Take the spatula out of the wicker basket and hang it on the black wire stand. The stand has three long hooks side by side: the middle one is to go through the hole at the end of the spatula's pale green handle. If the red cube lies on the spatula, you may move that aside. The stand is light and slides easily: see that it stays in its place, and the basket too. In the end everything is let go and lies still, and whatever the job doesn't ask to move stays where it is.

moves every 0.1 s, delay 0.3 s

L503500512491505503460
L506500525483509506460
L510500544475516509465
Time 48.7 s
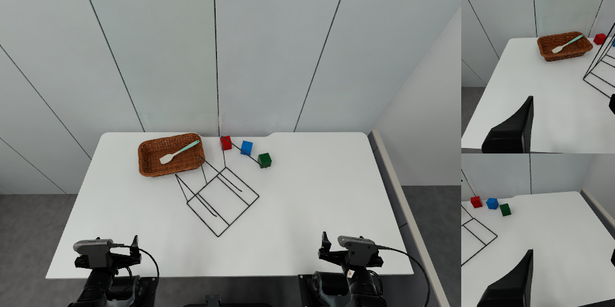C557 R586698301510552585599500489100 L421698300492556583600504507092

L513499558472521510484
L515504571472525508494
L515509578473527507500
L515515582477528504500
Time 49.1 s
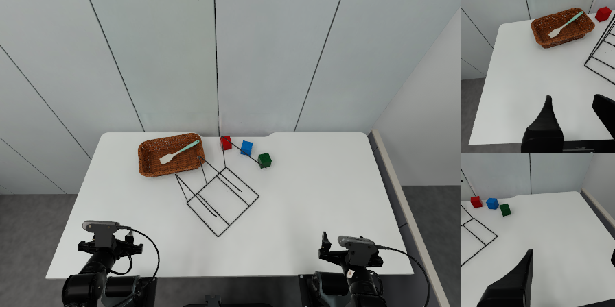C557 R586698301510552585599500489100 L422700311496576565599513490051

L514519584480528503500
L516522584486527500500
L517524583489526498500
L519521582496524496500
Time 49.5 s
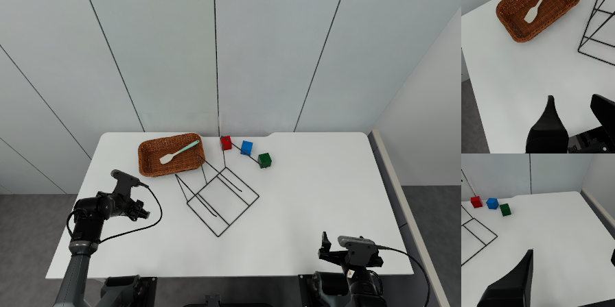C557 R586698301510552585599500489100 L426705338507593536590510457050

L520520582500522494500
L522518582505520493500
L523516582508518493500
L526514582512517492500
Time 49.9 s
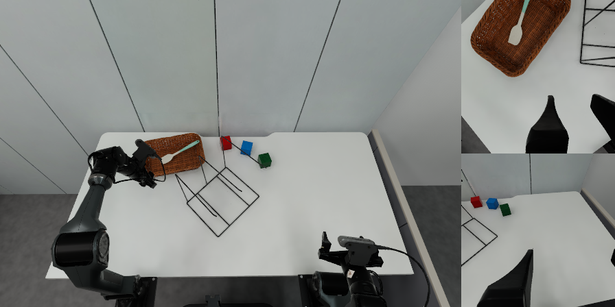C557 R586698301510552585599500489100 L432715370520595525572503431050

L529513582514517492500
L532521578515517491500
L533530573515517491500
L529543553510514492500
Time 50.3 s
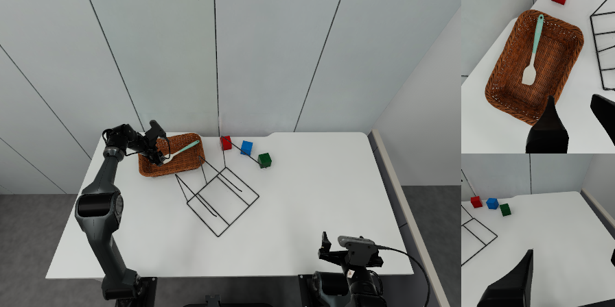C557 R586698301510552585599500489100 L437721395530590531560507421050

L525551536505511494500
L517545517500507496500
L512534507498504497500
L508516503499502498500
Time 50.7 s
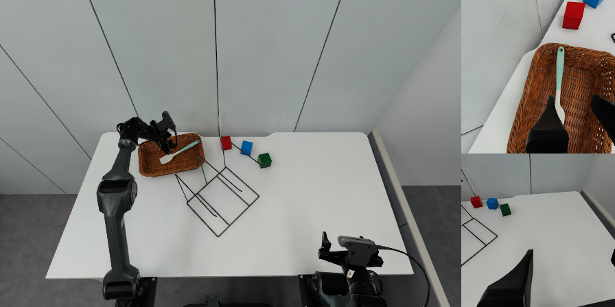C557 R586698301510552585599500489100 L444736415542584535548512413050

L507503502
L506496502
L506495502
L506495502
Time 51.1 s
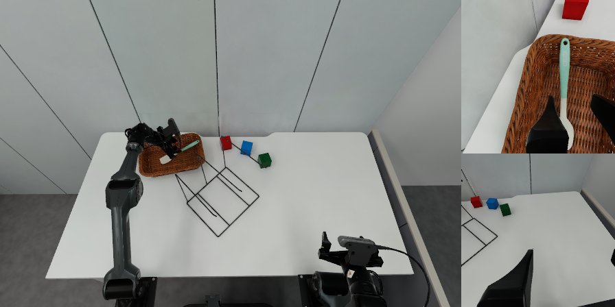C557 R586698301510552585599500489100 L446746416544584532545509411050

L506496501
L505497501
L503498500
hold
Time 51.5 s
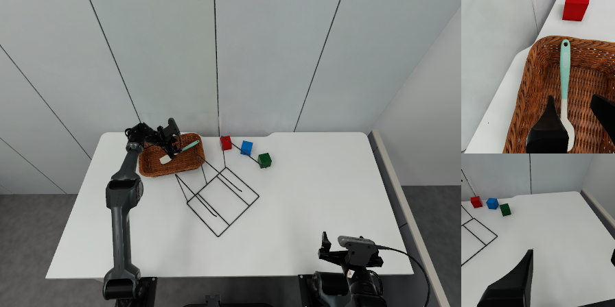C557 R586698301510552585599500489100 L446745417545583532545510411050

hold
hold
L502506501499500501484
L504512502499500501484
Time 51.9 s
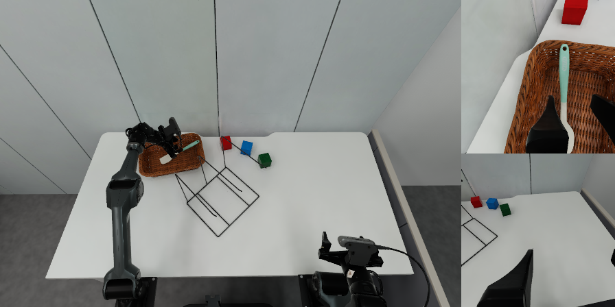C557 R586698301510552585599500489100 L447745417546583533545510411050

L506520504499500503492
L507526505499500504500
L506526507500499504500
L505524508500499503500
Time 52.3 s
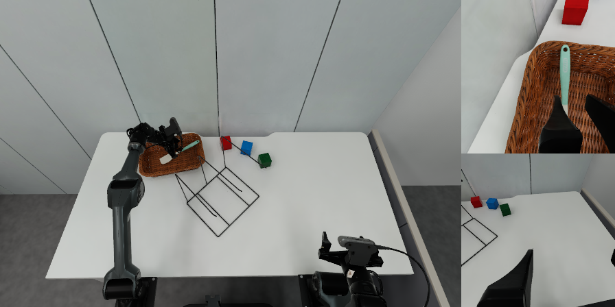C557 R586698301510552585599500489100 L449748418545583531544510411035

L502518508
L501513507
L499508504
L499504502
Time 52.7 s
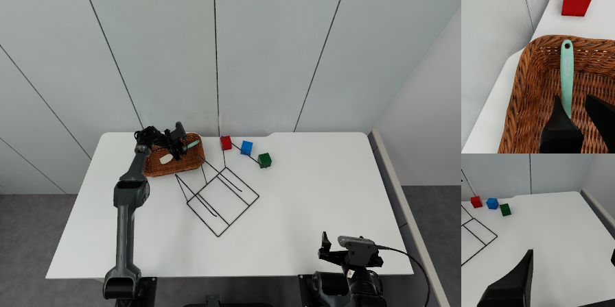C557 R586698301510552585599500489100 L452756419544585531543510410034

L498502501
L498501502
L498501502
L498501501
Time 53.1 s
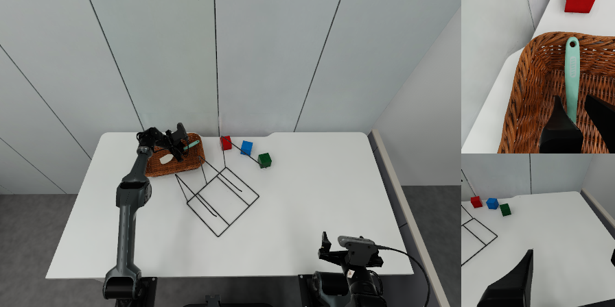C557 R586698301510552585599500489100 L452757420544585531543510410034

L498502500
L498502500
hold
hold
hold
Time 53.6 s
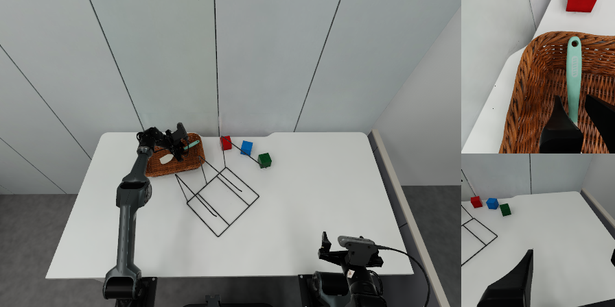C557 R586698301510552585599500489100 L452757420543585531544511411034

L500501500500499500495
L500501500500499500495
L500500500500500500492
L500497501501500500492
L500496501501500500492
L500497500501500500492
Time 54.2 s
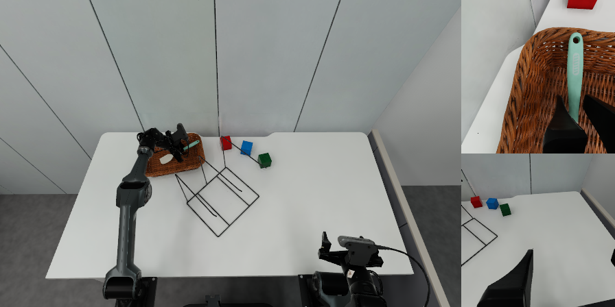C557 R586698301510552585599500489100 L452758420542585531544510411027

L500497500501500500492
L500497501501500500492
L501498501500500499493
L501499500500501499494
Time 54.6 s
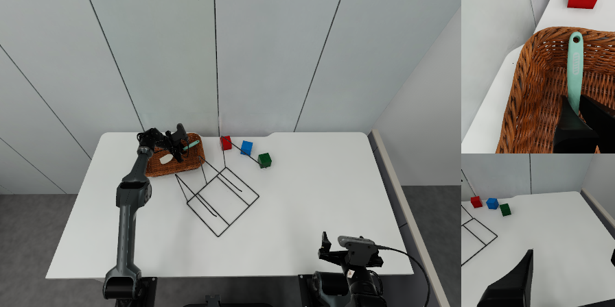C557 R586698301510552585599500489100 L451758420542585531545511411014

L501498500500501500495
L501500499500501500495
L501501499499500499506
hold
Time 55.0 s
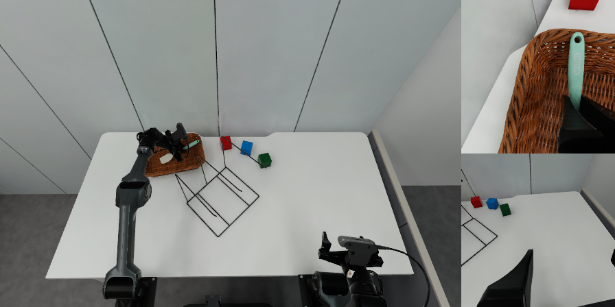C557 R586698301510552585599500489100 L451757420542585532545512411013

hold
hold
hold
hold
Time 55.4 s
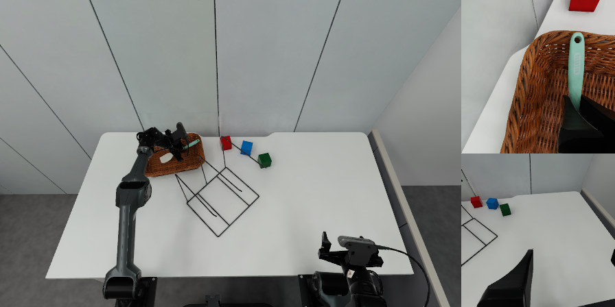C557 R586698301510552585599500489100 L451757420542585532545512411013

hold
hold
hold
R498484513508497499460 L500489502502500500500
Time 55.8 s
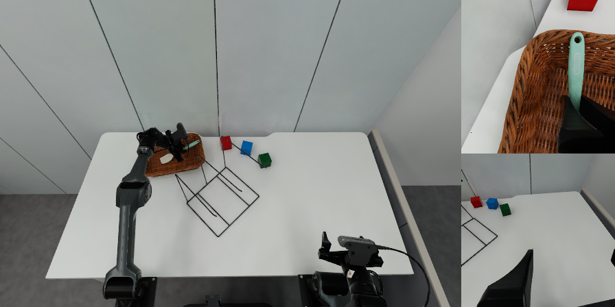C557 R586698301510552585599500489100 L452758420543585532544511411013

R495469526516495497460 L500478504504500500500
R491448538526492496466 L503460505507500499500
R487436544531489495486 L506443506510501498500
R483429541535488495495 L515427503512502495500
R480425537536487496500 L523420501513503492500
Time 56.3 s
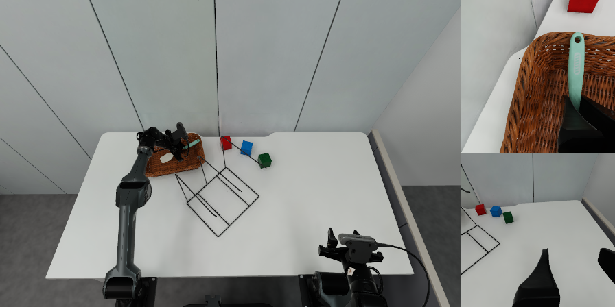C557 R585690307507539592600500492055 L452754421543584533544513411013

R478425527537488497500 L532419494512504490500
R477426519537488498500 L537420489512505488500
R479434510534489498500 L541423483510506487500
R481442504530490499500 L543425481510507486500
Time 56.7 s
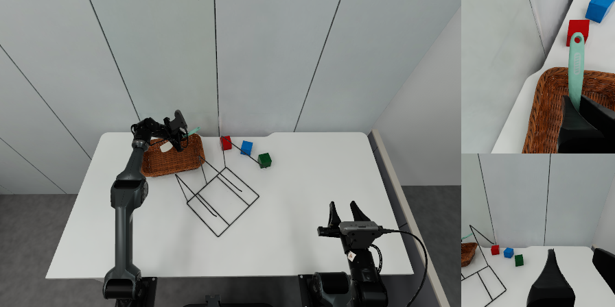C557 R579667319494500600600496506051 L457729422550575543544521413013

R479443495531489500500 L544427477509507484500
R477442489534487501500 L544429472509508483500
R476458489527485503500 L543430467507508482500
R477476492518484505500 L542430465506507482500
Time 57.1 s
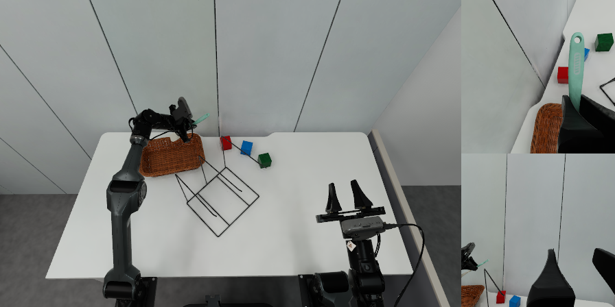C557 R572646321482464592598492516051 L471704417564562547541524412013

R475503501504481506500 L538432460503506482500
R471521508494478507500 L536433455501505481500
R465535512486474509500 L531438448496504481500
R461543513481470509500 L528442443492503481500
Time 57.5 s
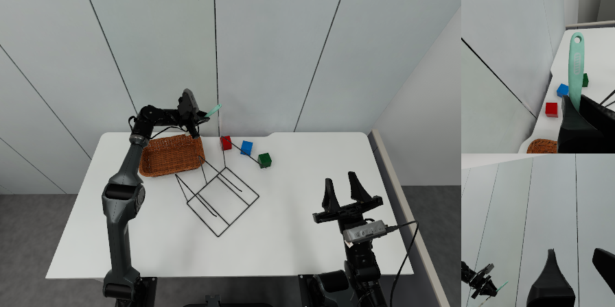C557 R563636318467443575593492535051 L487679404580542542537521409013

R456538508481467509500 L522452435485502482500
R453530502484465510500 L518460429478501483500
R452523496485463510500 L511478423471500486500
R453521491485462509500 L507491420466499489500
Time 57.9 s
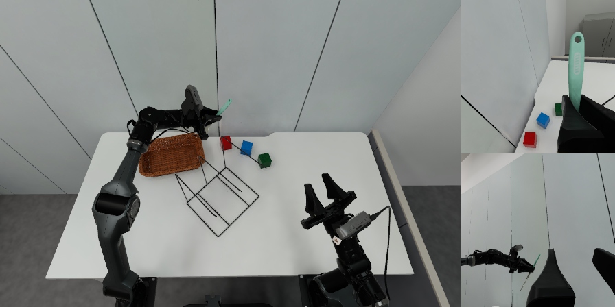C557 R550649321448453572577512563051 L497661384589529535535504407013

R457524490481464508500 L505504418466500492500
R461529489478466506500 L505511419468502494500
R465532490475469504500 L507516421474505496500
R468532490473470503500 L508517423479507496500
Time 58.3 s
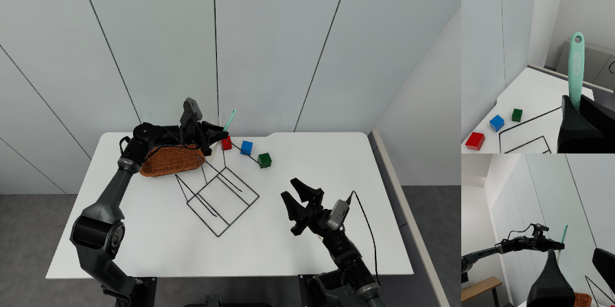C557 R535656319426459554543533584051 L500657357593528524533466412013

R469521490477473503500 L508516429485509497500
R469510491481475505500 L507515435489510497500
R473494494491481505500 L505513446493510497500
R477483496498487506500 L504512453495509497500
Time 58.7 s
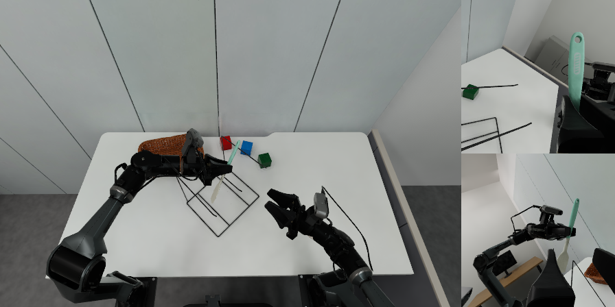C557 R524665316413469538514558580051 L504662332596527509523445420013

R486485498501493504500 L503509462497508498500
R494490501501498503500 L502507468499508498500
R498495502 L501504479500505499500
R500496503 L500503488500503499500
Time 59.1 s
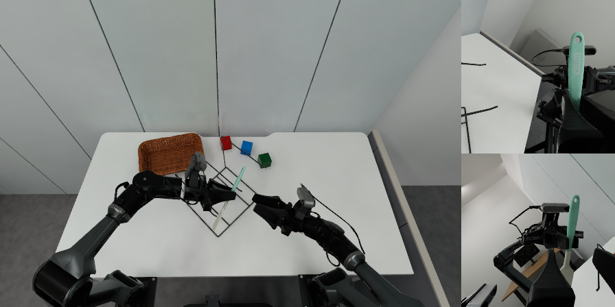C557 R517663313409467526499563577051 L506665318597525499514440421013

R500497503 L499502493
R500498503 L499502495
R500498502 L499502495
L499502495
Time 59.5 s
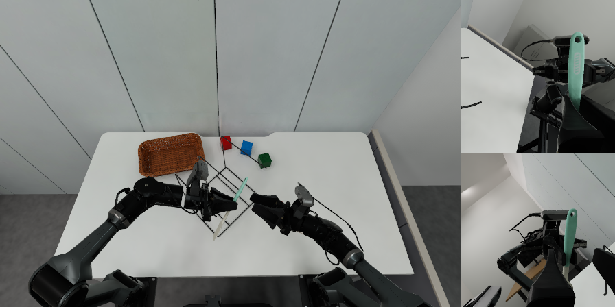C557 R517662313410466526499563578051 L507666315597524496512440421013

L499502496
L500501498
hold
hold
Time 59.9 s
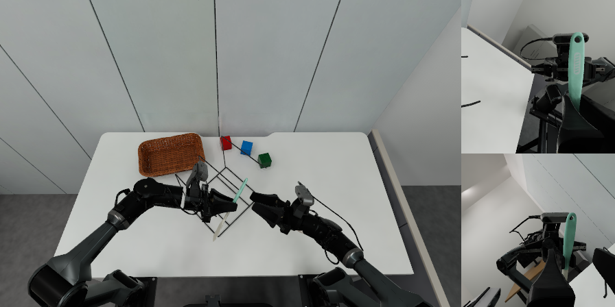C557 R517662314410466526499563578051 L506666314597524495511440421013

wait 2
R493498503501499500500
R486496506
R479492508501498501500
R476491511501498501500
R478493510
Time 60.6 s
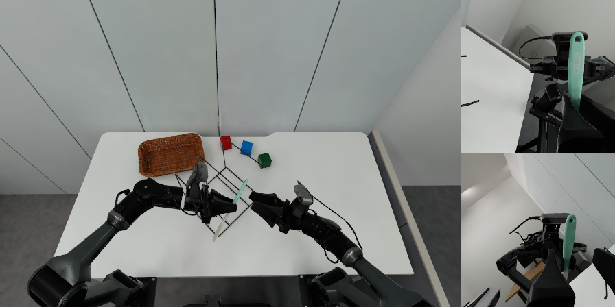C557 R515661315410465525498562578051 L506666314597524495511440421013

R481494507
R489497504
R495499502
hold
